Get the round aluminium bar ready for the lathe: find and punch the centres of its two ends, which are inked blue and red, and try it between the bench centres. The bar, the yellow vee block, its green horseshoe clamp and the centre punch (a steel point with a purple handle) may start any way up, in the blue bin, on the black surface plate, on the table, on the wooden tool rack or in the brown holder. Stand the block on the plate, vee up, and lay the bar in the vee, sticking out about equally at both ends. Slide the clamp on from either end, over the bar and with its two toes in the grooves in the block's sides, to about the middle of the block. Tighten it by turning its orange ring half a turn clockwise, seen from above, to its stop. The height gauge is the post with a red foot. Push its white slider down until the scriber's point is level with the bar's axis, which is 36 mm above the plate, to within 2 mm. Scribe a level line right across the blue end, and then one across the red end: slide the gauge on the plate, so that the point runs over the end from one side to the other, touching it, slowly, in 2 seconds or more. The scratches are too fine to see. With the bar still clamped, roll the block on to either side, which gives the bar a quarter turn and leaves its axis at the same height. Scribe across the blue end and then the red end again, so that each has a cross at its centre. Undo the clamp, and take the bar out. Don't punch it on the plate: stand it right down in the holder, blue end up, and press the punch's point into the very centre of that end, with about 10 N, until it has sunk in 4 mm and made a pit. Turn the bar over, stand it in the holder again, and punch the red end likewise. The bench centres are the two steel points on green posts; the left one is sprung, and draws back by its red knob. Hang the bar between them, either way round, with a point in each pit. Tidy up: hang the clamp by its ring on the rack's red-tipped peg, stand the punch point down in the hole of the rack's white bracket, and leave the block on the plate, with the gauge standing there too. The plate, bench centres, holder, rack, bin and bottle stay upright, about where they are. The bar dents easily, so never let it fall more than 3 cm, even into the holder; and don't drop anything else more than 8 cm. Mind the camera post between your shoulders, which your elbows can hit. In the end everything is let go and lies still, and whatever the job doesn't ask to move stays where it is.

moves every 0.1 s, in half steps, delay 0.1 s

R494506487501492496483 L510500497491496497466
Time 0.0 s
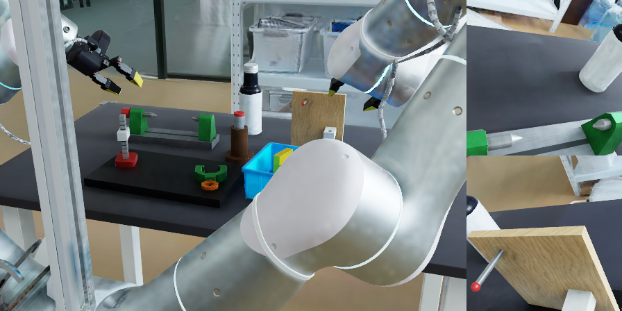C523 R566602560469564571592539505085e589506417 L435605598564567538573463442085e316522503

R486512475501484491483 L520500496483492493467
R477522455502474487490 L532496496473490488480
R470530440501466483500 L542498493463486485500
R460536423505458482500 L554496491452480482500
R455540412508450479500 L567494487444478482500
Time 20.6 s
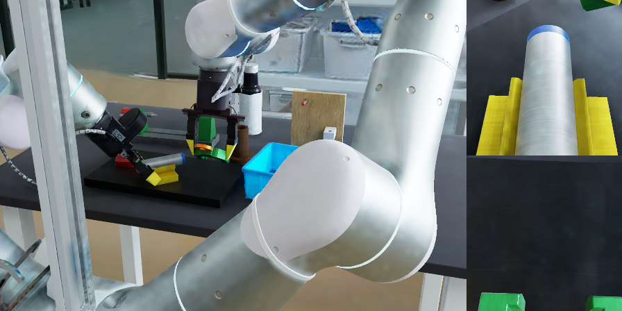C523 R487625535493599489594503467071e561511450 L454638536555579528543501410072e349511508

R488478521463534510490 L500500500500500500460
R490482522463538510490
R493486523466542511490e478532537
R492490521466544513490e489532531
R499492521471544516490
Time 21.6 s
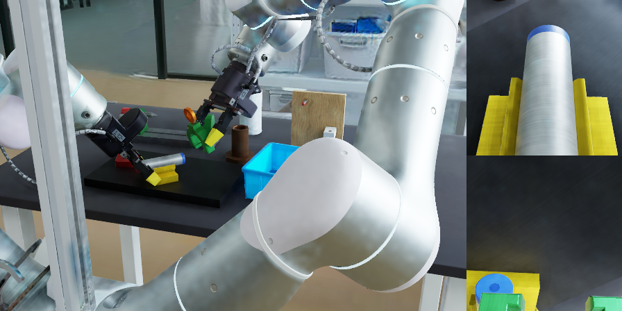C523 R480617540444572458554493416071e563525461 L454638536555579528543502410072e349511508

R483510518492520534490
R486520515495512529490
R489522510495508523490
R490518508495506518490
R494510506499504509490
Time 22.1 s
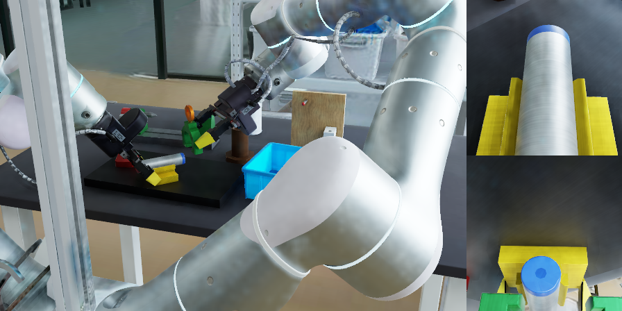C523 R476619544423553464543500410071e571533463 L454638536555579528543502410072e349511508

R497502503
hold
hold
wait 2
R481514494
R465528488501500497490
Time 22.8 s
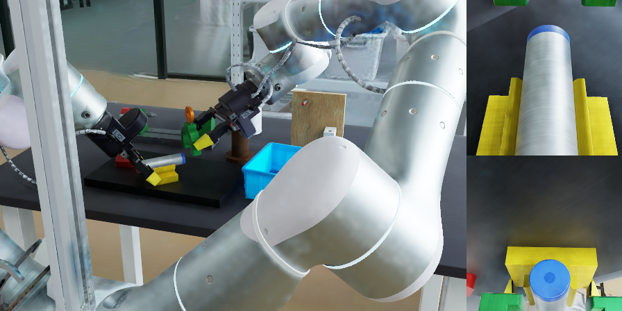C523 R475620545421551466541502409071e572536463 L454638536555579528543502410072e349511508

R469540481
R480544477497494499490
R494538489
R501532496
R496520495
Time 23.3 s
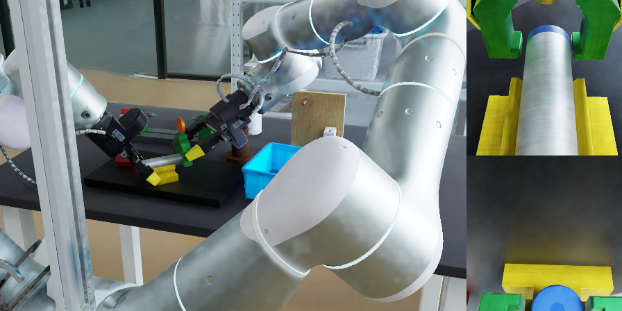C523 R470627543422552465542502409071e569537465 L454638536555579528543502410072e349511508

R492510494
R491506490
R487506487
R489506487
R490504489
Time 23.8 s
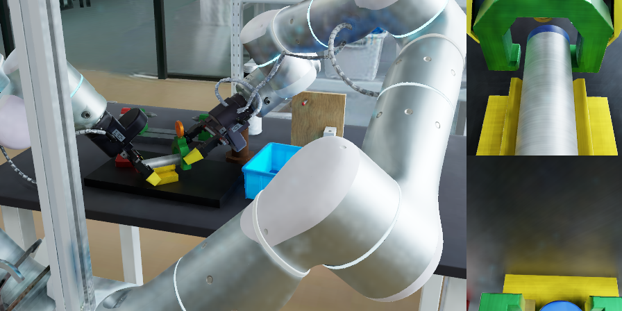C523 R469628544422552466541502409071e569538466 L454638536555579528543502410072e349511508

R492504490
R495504491
R495506491
R495506491
R496504493
R499502496
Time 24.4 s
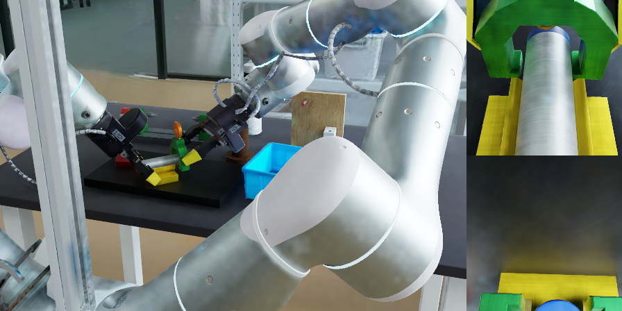C523 R468629543422552465542502409071e569537466 L454638536555579528543502410072e349511508

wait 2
R497502497
R494502496
R492502496
R492502496
R491500497
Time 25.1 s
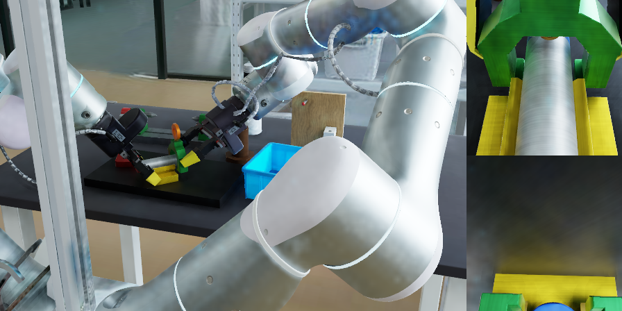C523 R468629542422552465542502409071e569537466 L454638536555579528543502410072e349511508

R490500495
R490500495
R487500494
R489500493
R487500494
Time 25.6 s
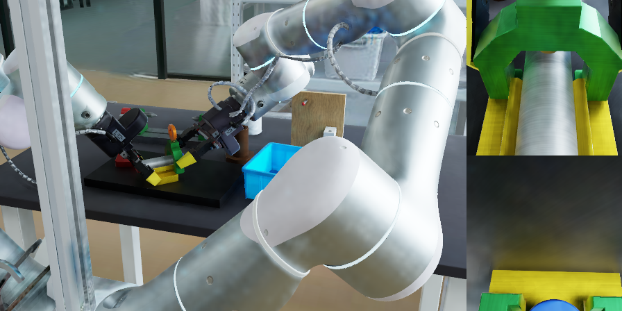C523 R465629541422552465542502409071e568537466 L454638536555579528543502410072e349511508

R487500494
R487500494
R490500495
R490500495
R488500495
